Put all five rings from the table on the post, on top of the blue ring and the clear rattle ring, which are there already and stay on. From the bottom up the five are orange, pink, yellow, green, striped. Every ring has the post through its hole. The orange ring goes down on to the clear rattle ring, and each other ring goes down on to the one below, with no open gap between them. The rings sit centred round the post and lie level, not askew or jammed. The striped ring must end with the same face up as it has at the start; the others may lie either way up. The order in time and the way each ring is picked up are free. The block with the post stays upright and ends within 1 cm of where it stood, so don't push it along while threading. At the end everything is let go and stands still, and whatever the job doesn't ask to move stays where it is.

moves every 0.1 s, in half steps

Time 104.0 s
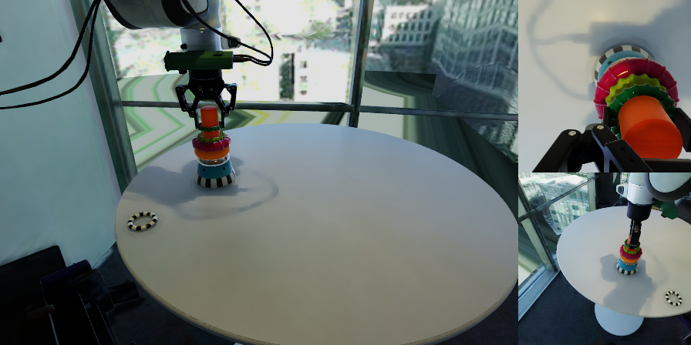C528 R466564437500600500400500500060e413445344

R509524508
R509524508
R509524508
R509522506
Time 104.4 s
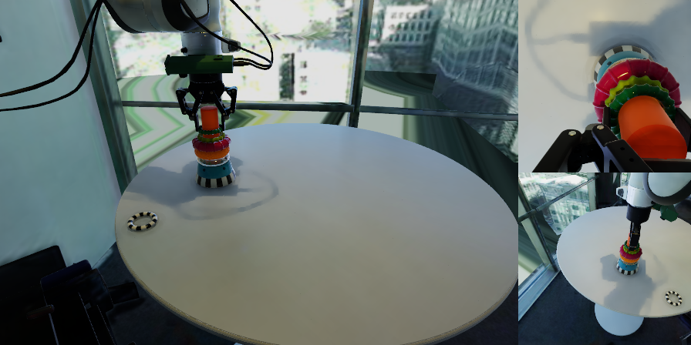C528 R466565438499600500400499500060e414446345

R509520506
R509516508
R509514508
R509512508
R509512508
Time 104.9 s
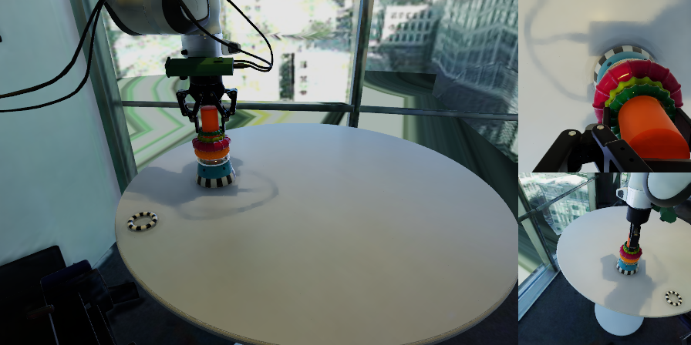C528 R466566438499600500400499500060e414446345

R509510508
R509508506
R509504506
R509498506
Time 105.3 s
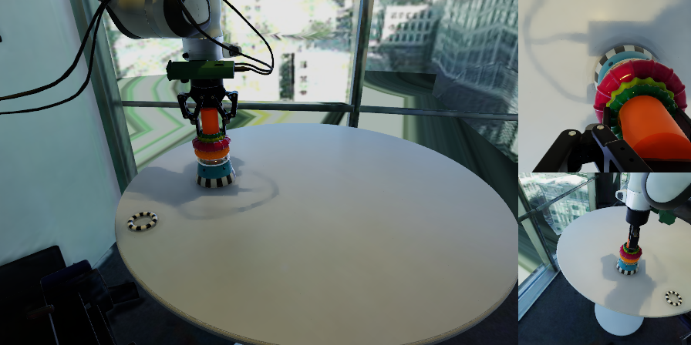C528 R467568438500600500400500500060e414447346

R505498505
R504498503
hold
hold
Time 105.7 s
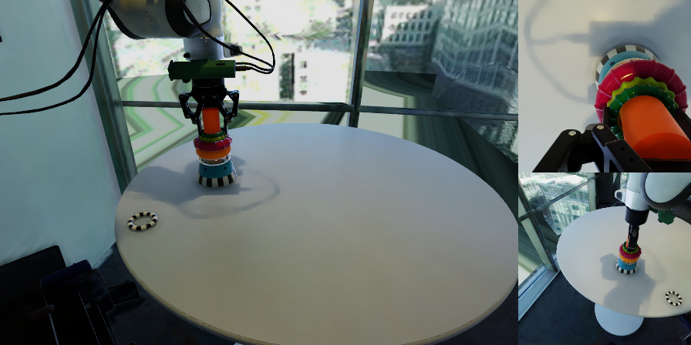C528 R468568439500600500400500499060e415447346

hold
hold
hold
R498498498500500502527
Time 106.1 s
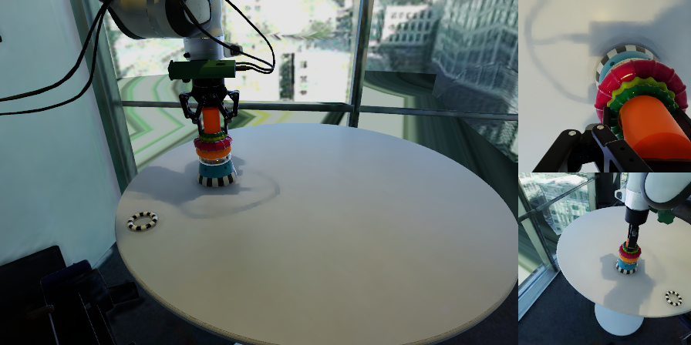C528 R468568439501600500400501500060e415447346

R498498498500500502527
R498498498500500502527
R498500498500500502520
R497500495500500502510
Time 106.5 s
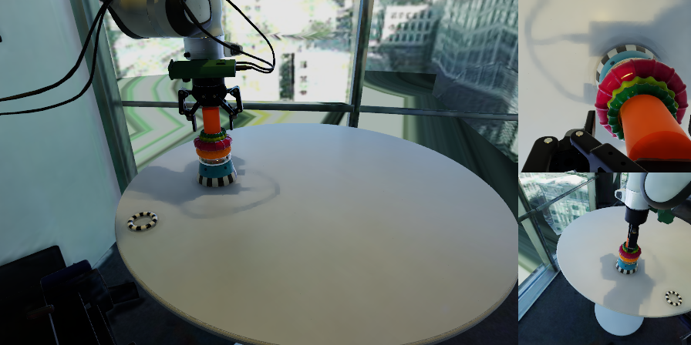C528 R468567439501600500400501500087e415447346

R496500497
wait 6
R498492479
R497484459
R486476416
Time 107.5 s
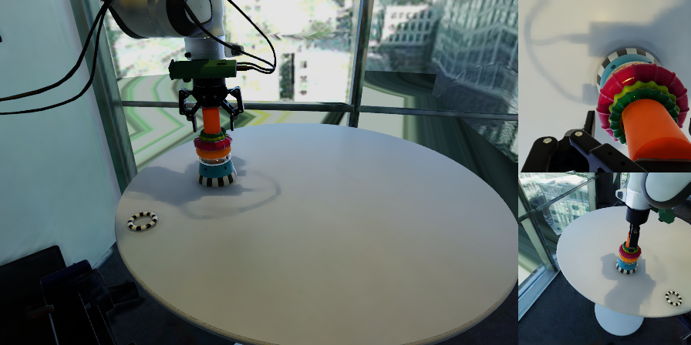C528 R468567437500600499400500500088e414446345

R471468377
R439484349502496500500
R411502338502494498500
R382534349505494497500
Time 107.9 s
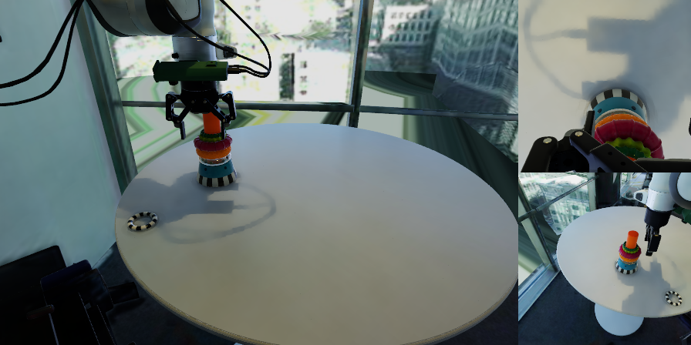C528 R462567419498600497400498500088e409440335

R365558365507492497500
R357570375507492497500
R357572379507492497500
R379578391507494495500
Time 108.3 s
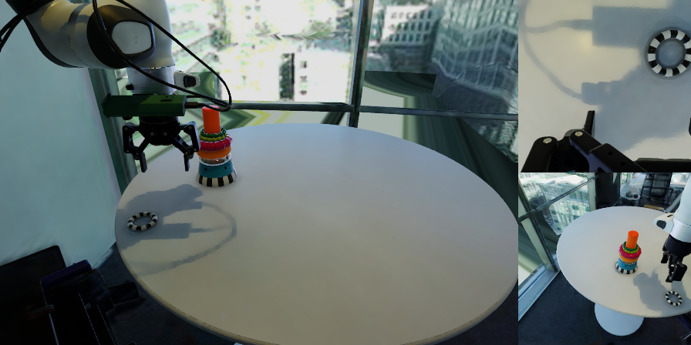C528 R443578401498600496400497496088e402436327

R401584403509498495500
R435586430509500495500
R459586454507500495500
R478570478507502497500
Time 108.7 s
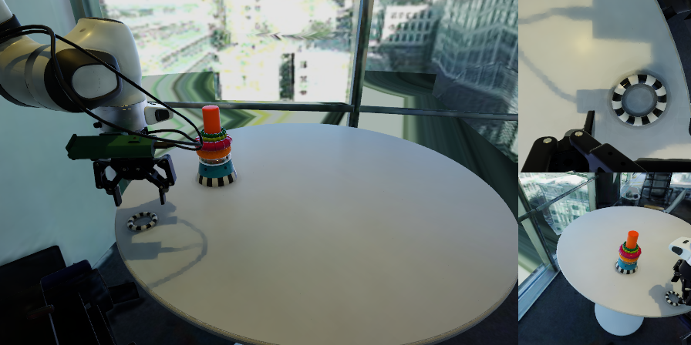C528 R433591390498600497400498495088e401436328

R489558494
R493540503
R497528504
R501518506503498494500
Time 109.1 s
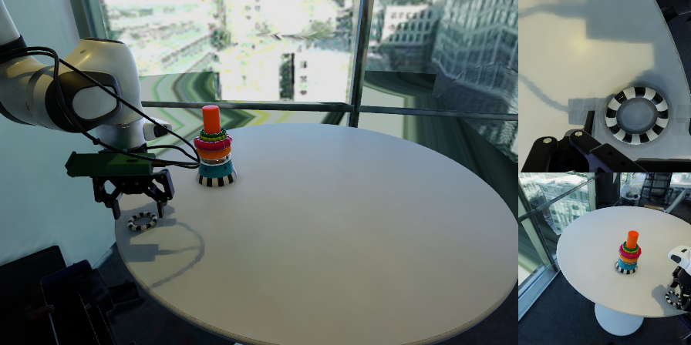C528 R432597389498600498400497496088e404438333

R503512507503498494500
R503510507505498495500
R503508509505500497500
R503508507
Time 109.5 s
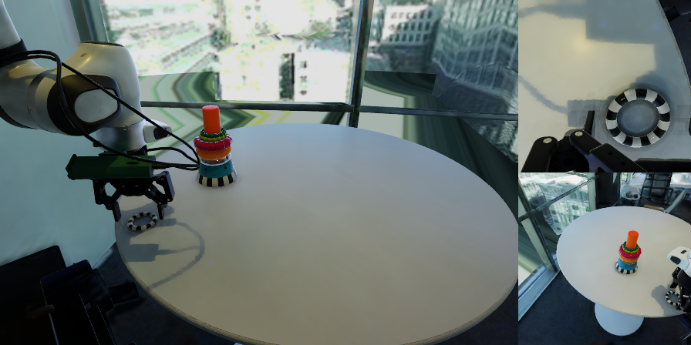C528 R432598389498600498400498495088e405438333

R501506506
R503504507505498497500
R503504509505498497500
R503504509505500495500
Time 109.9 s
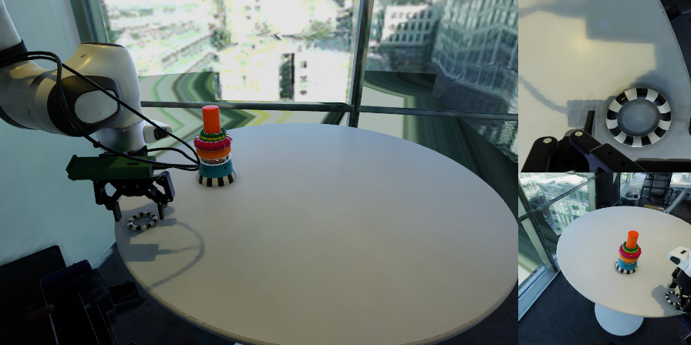C528 R432598390498600499400498495088e405438334

R501504504
hold
hold
R496500497
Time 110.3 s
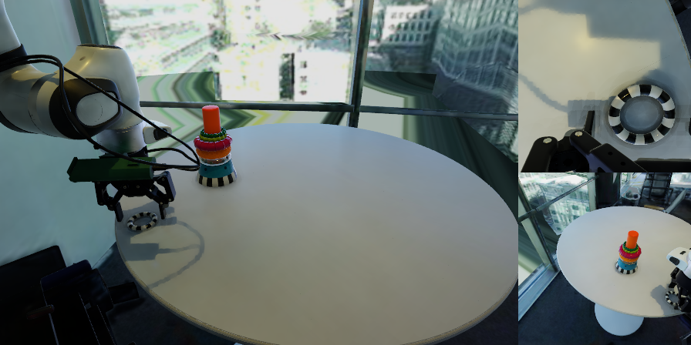C528 R433599391500600500400500495088e406439335

R497498495
R499498496
R499498496
R500496498
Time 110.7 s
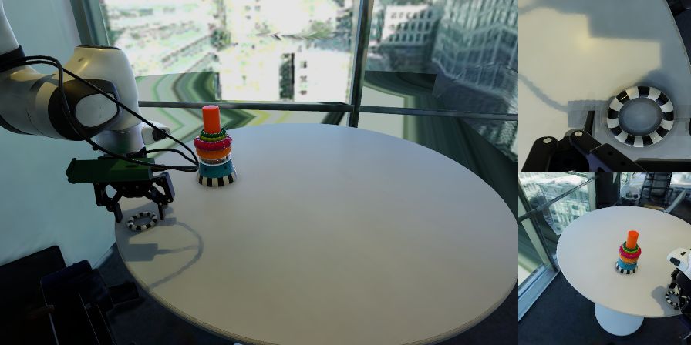C528 R432599390500600500400500495088e406439335

R500496498
R500496500
R500496500
R500496500
R500496500
R500496500
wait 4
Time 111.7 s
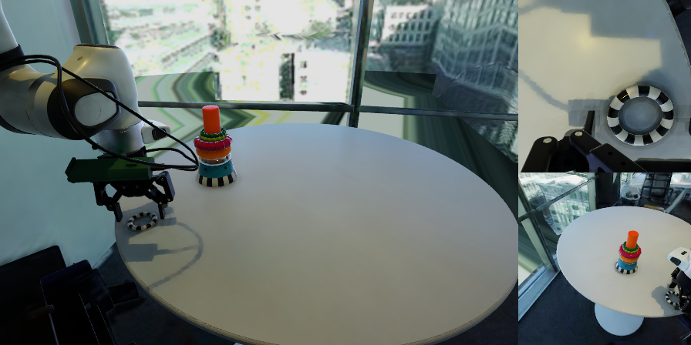C528 R432598390500600500400500495088e405439334

hold
hold
R500500500500498502460
R500500500500498502460
R500500500500498502460
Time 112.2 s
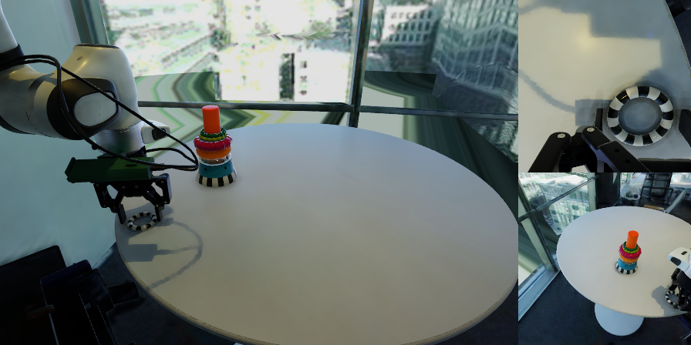C528 R432598390500600500400500495068e405439334

R500500500500498502460
R500500500500500502460
R500502498498500502460
R500502498498500502460
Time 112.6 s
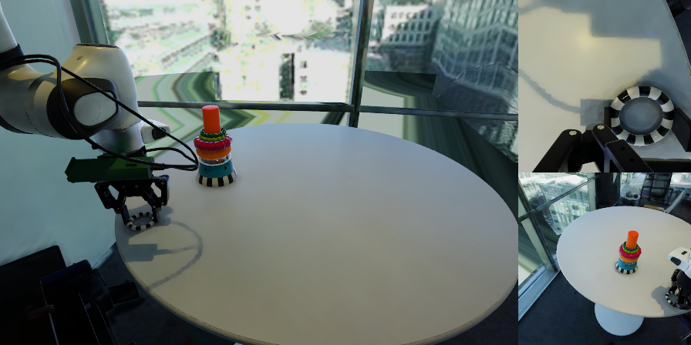C528 R432598390500600500400500495060e405438334

R500502498498500502460
hold
hold
hold
hold
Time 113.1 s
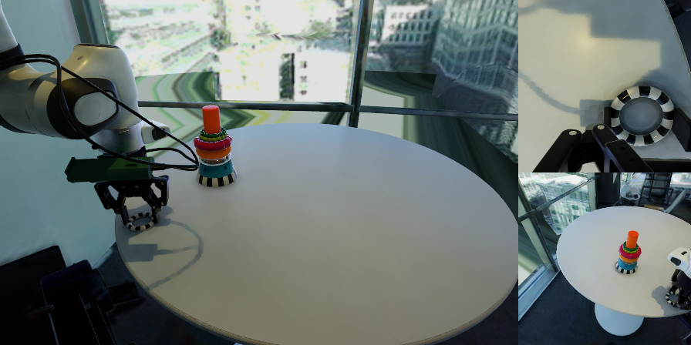C528 R432598390500600499400500495060e405438334

R502478502
R502456502
R506410509
R511368516
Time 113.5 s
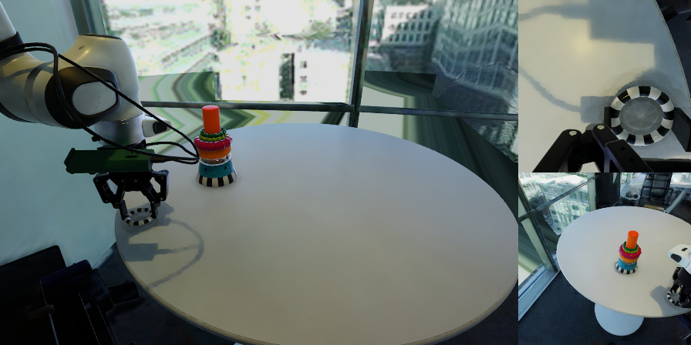C528 R432593390498600498400498495060e402436329

R523334530
R531314542505500497490
R545316559505500497490
R554328573
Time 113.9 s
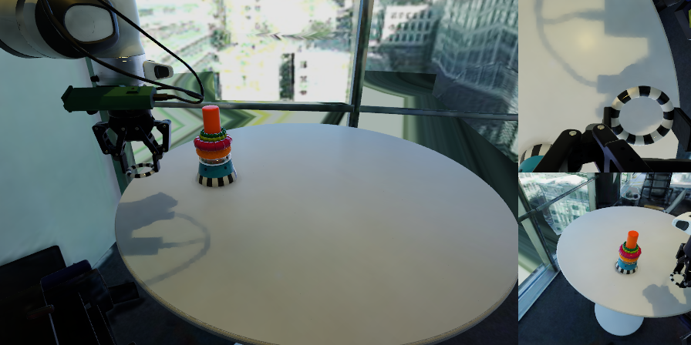C528 R437567397499600498400499495060e391432315

R571354594
R584378610
R599412629
R613438644
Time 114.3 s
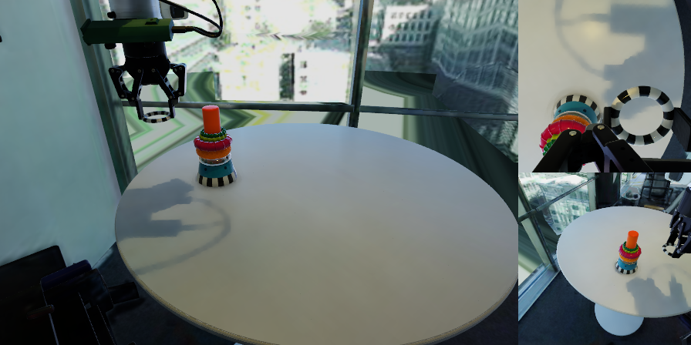C528 R446545411500600501400500495060e392432315

R620476649
R624504650
R613532632494500499490
R600550613494500497490
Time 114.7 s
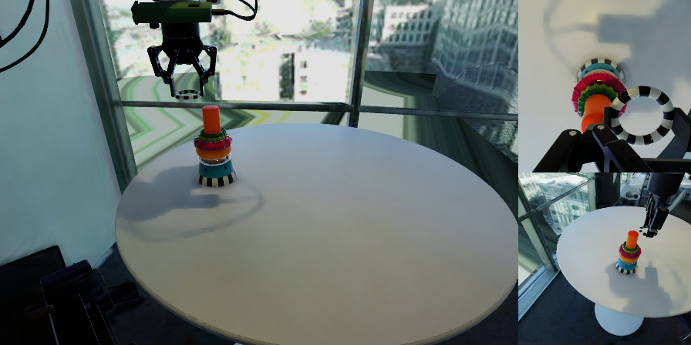C528 R459542429498600502400498495060e403436329

R577556581495500495490
R557554555495500495490
R541538532495500493490
R533522520495500493490
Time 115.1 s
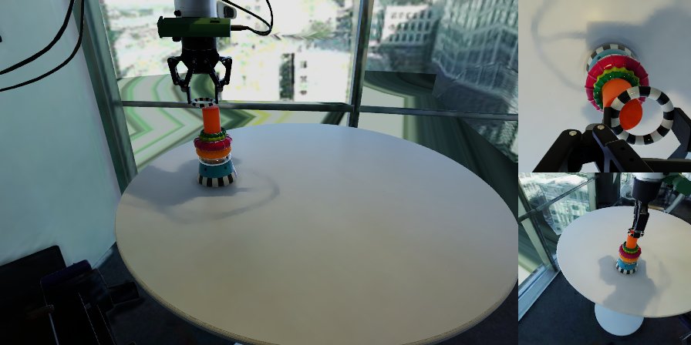C528 R464548437496600501400496495060e410441338

R528512513497500491490
R525508508497500491490
R523510506497500493490
R523510506495500493490
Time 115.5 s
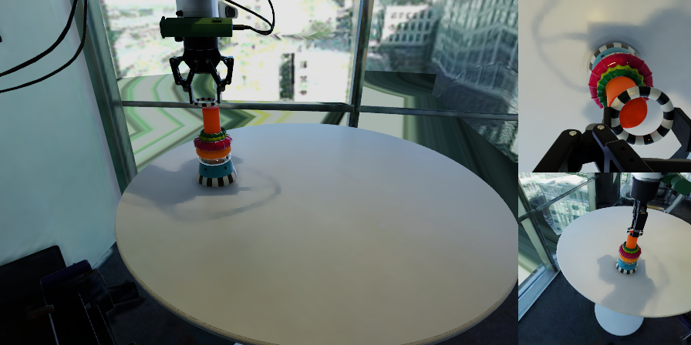C528 R465548437497600501400497494060e410442339

R519512505497500493490
R513510506
R505508507
R501502508
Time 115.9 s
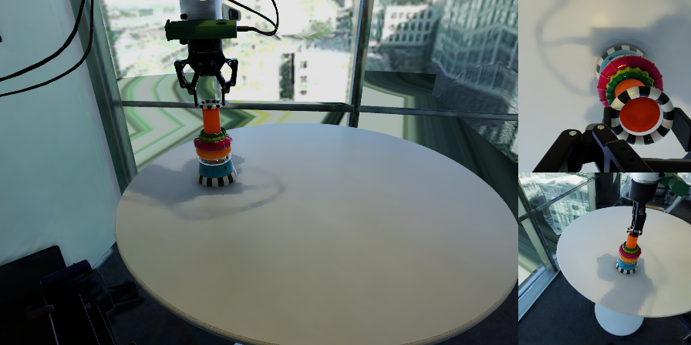C528 R468549438499600499400499494060e411443340

R499500506
R497498504
hold
hold
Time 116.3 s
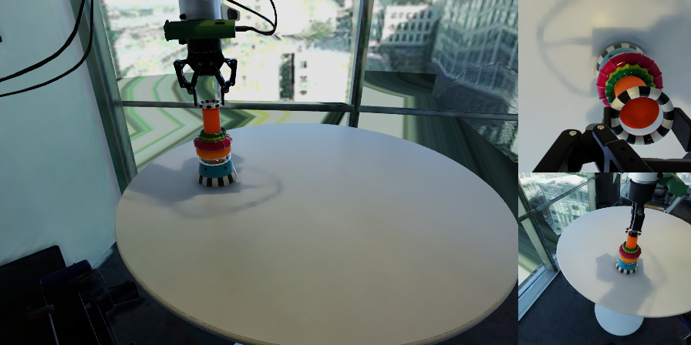C528 R467549438500600499400500494060e411443340

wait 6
R499502496
R499502496
R497508495
R497514495
R497520495
R499522496
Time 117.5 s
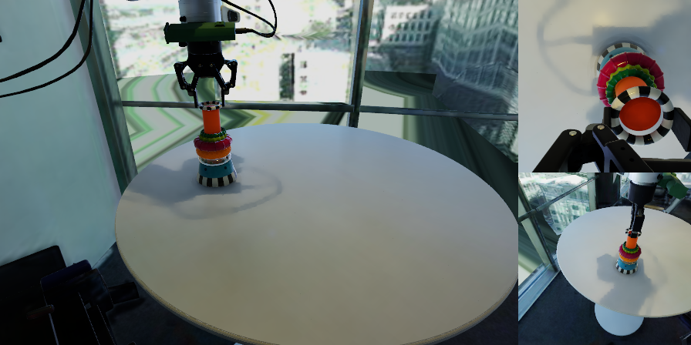C528 R467551438500600500400500494060e411443340

R498520498
R500520500
R502522500
R504526503
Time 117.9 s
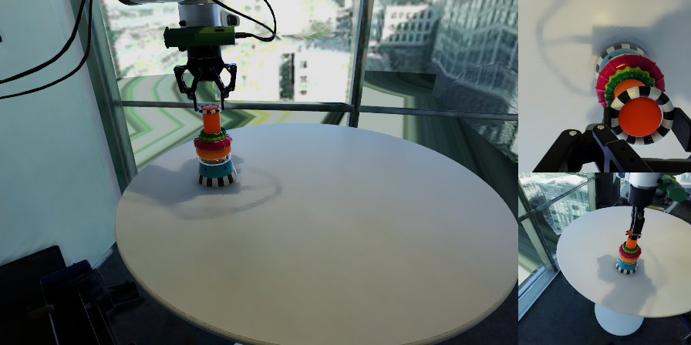C528 R467553438500600500400500494060e412443341

R504526503
R504526503
R504526501
R504526501
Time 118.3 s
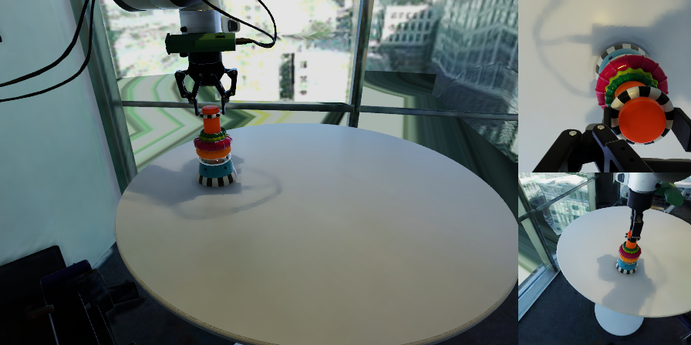C528 R467555438500600500400500494060e412444342

R502524500
R502524500
R502526500
R502526500
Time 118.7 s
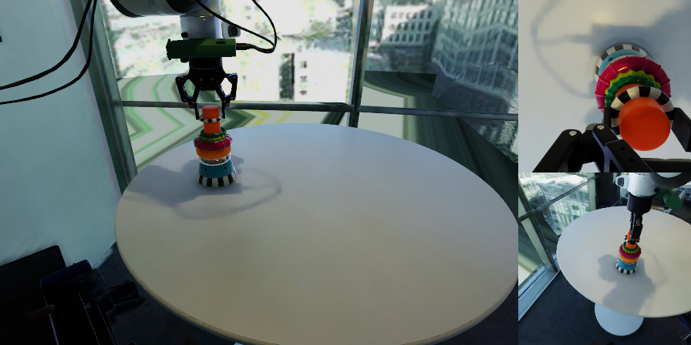C528 R467558438500600500400500494060e413444342

R502526500
R502526500
R502526500
R502526500
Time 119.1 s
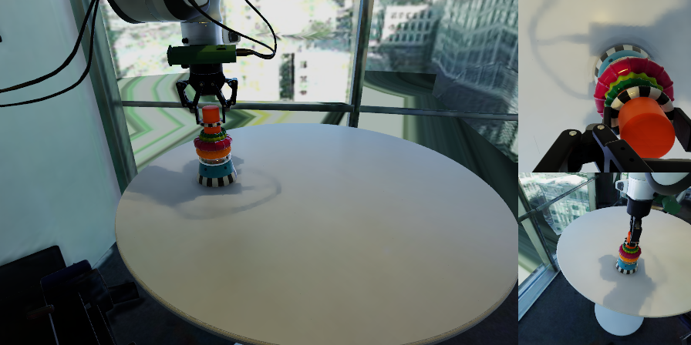C528 R467561438500600500400500494060e413445343

R502524500
R502524500
R502522498
R502520498
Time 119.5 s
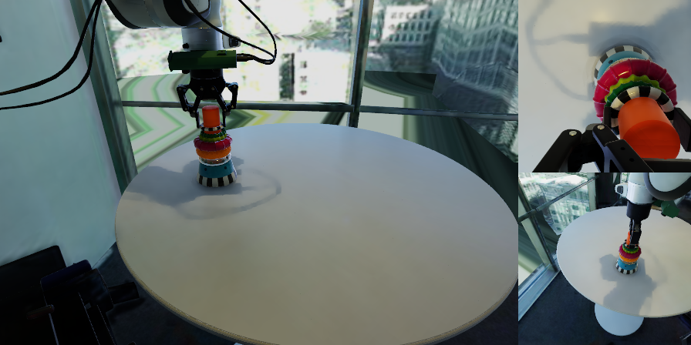C528 R467563438500600500400500494060e414446344

R502518498
R502514500
R502512500
R502508500
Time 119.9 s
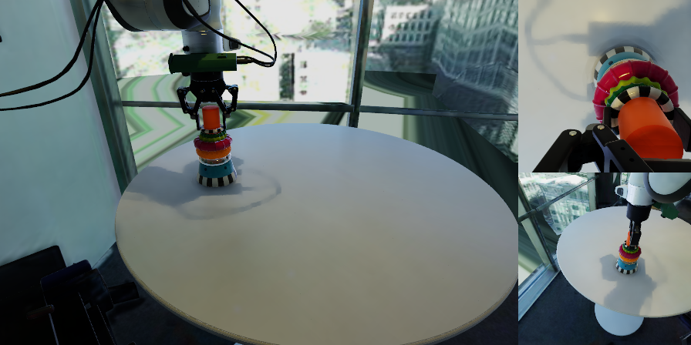C528 R467564438500600500400500494060e414446344

R502508500
R502508500
R502508500
R502508500
R502506500
hold
